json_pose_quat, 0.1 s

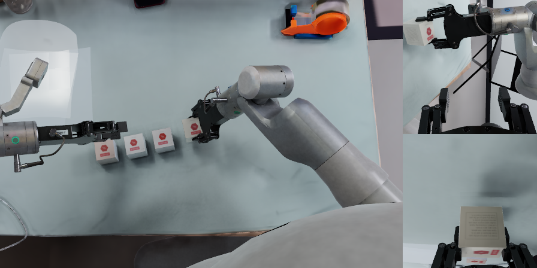R 407 2 69, 3 48 -87, -100 -1 -4, 39. L 384 159 227, -1 -93 -38, -11 -37 92, 54. Camera 137 48 985, 27 -6 -96, -21 -98 0
{"right": {"position": [0.407, 0.002, 0.069], "rotation": [0.190, -0.692, 0.677, 0.163], "gripper": 0.039}, "left": {"position": [0.384, 0.159, 0.227], "rotation": [0.558, 0.828, -0.049, 0.027], "gripper": 0.054}}

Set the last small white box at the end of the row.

{"right": {"position": [0.404, 0.003, 0.061], "rotation": [0.182, -0.685, 0.682, 0.177], "gripper": 0.000}, "left": {"position": [0.384, 0.160, 0.228]}}
